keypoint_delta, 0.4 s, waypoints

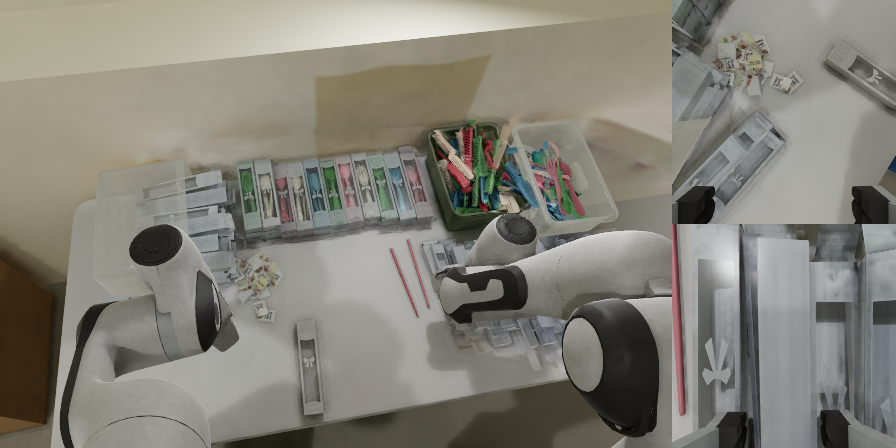R 327 1001 373, 0 100 0, 99 0 16, 42. L -225 853 264, 0 100 -1, 66 -1 -75, 77. Camera 1062, 2 88 47, 100 -2 0

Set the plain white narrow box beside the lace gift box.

R499503502509500504492499501 L493496485507501503495499505
